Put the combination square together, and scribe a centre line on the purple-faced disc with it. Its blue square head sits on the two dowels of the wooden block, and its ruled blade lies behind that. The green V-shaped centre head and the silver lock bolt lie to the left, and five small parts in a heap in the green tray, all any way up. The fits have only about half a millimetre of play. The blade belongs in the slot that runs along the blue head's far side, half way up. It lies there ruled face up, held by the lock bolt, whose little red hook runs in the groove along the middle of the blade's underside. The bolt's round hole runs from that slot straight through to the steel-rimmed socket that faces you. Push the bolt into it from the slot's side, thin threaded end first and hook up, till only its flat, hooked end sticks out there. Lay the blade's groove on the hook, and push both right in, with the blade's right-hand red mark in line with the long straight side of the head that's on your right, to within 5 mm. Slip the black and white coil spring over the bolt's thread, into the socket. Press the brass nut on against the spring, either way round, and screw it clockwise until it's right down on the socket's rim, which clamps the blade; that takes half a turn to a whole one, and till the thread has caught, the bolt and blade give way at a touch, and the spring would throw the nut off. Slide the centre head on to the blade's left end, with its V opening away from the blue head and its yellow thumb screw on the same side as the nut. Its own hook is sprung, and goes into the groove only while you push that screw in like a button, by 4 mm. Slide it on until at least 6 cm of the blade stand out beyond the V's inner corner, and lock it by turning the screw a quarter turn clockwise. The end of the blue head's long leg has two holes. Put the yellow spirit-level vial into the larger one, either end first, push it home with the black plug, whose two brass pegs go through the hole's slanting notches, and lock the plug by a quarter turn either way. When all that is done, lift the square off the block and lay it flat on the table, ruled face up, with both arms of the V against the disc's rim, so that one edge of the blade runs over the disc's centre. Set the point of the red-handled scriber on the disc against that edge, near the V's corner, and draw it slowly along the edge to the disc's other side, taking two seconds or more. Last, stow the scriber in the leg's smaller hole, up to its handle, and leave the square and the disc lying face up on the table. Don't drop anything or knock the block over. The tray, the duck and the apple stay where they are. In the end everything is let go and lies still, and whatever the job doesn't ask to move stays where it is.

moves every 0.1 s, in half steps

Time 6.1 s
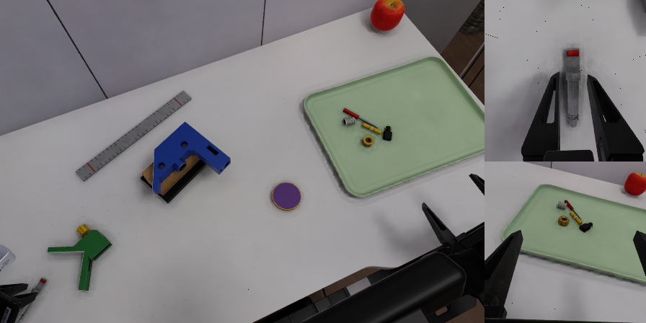C565 R588642301454505589587482546094 L405668262522592532591493458022

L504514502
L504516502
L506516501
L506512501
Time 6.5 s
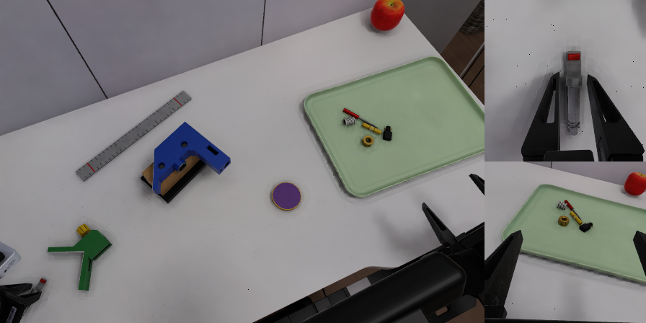C565 R588642301454505589587482546094 L405670262522592532591493458022

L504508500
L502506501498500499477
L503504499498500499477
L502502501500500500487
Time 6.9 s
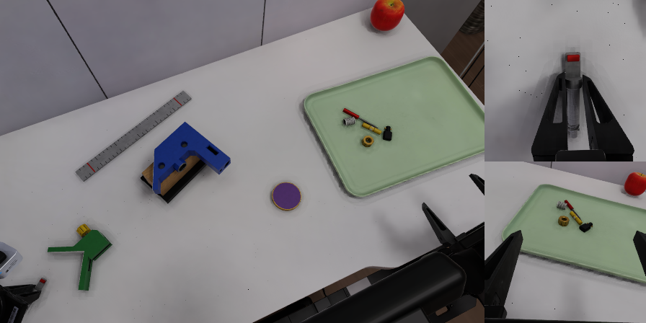C565 R588642301454505589587482546094 L405671262522592532591492458014

L503502499500500500487
L503502499498500499487
hold
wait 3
L501464503501492498490
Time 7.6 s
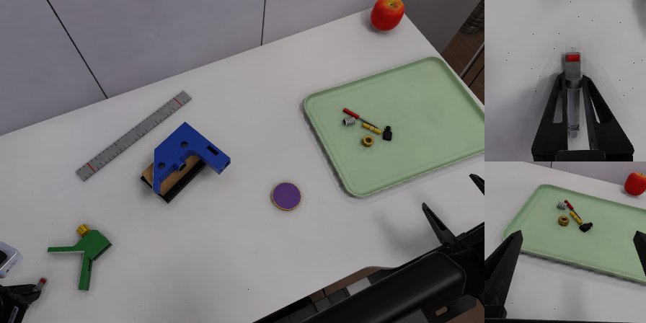C565 R588642301454505589587482546094 L406671262523592531591491460014

L500426504502486495490
L503420528505476494490
L509428548507468494490
L518448561506472492490
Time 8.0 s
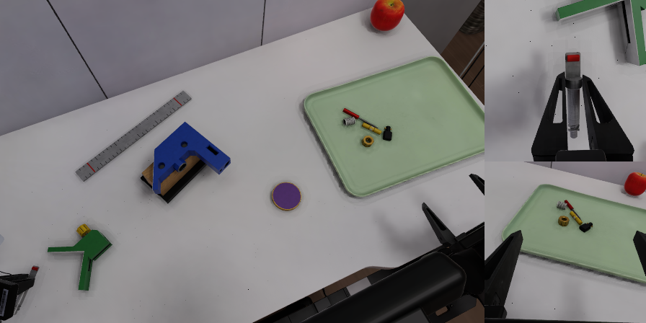C565 R588642301454505589587482546094 L408660268523591535596484478014

L520458566506476492490
L516466560504480495490
L518472561506482496490
L518474566506482496490
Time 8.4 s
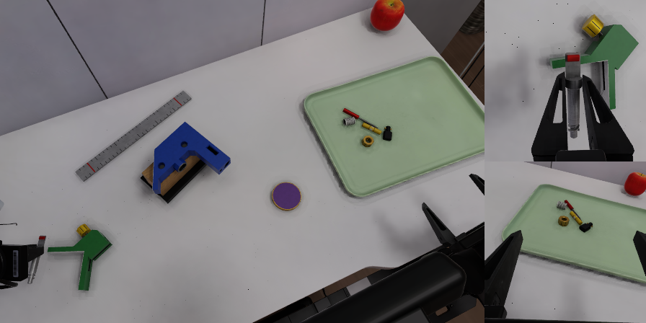C565 R588642301454505589587482546094 L412654280522589540597478495014

L521474569504482495490
L512482545503490497490
L514484546503490497490
L517484558502482495490
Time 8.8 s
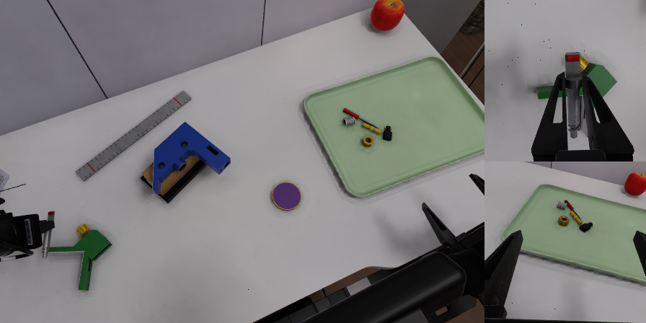C565 R588642301454505589587482546094 L416651290521588543596474506014

L526480573504484495490
L513486548504490500490
L514488546505490498490
L520486557502484495490
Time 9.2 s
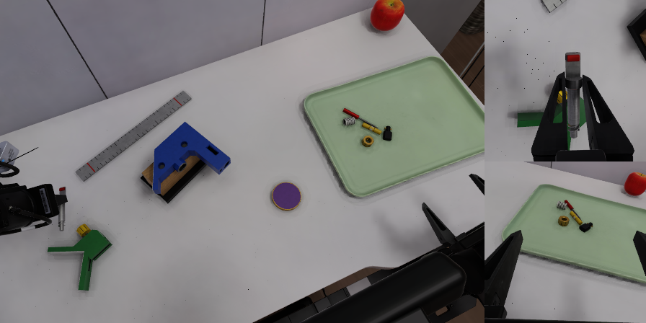C565 R588642301454505589587482546094 L420650301519587546594471516014

L527484572504484495490
L515490549503492497490
L516492547503490497490
L520490557502482495490
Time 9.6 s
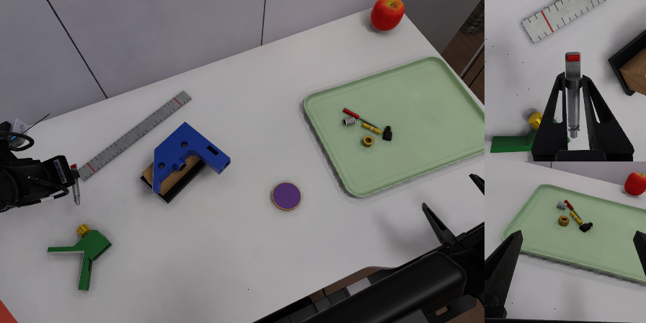C565 R588642301454505589587482546094 L424648312517586549591467526014

L531490571505484494490
L518494548503492497490
L519496546502490496490
L524494557502480492490
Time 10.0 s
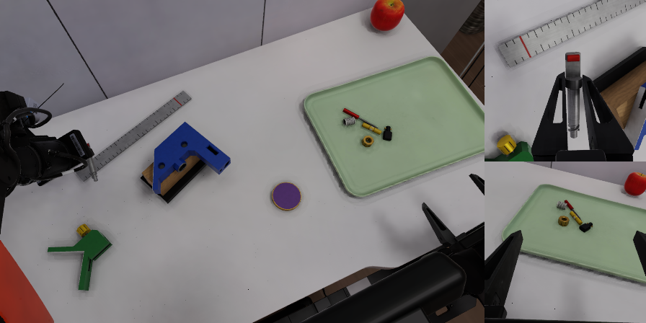C565 R588642301454505589587482546094 L429648323515585551586463536014

L536496569504480491490
L522500543502490496490
L521502540502486496490
L527500552503476493490
